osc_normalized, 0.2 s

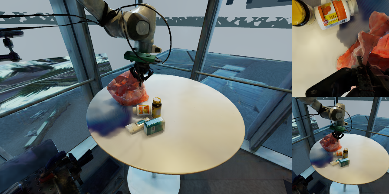R 645 76 141, -8 8 -99, -44 89 11, 4. Camera 230 -328 418, 64 56 -53, 66 -75 0

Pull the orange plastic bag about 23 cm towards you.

[-0.001, -0.002, -0.001, -0.002, -0.005, 0.002, 1.00]
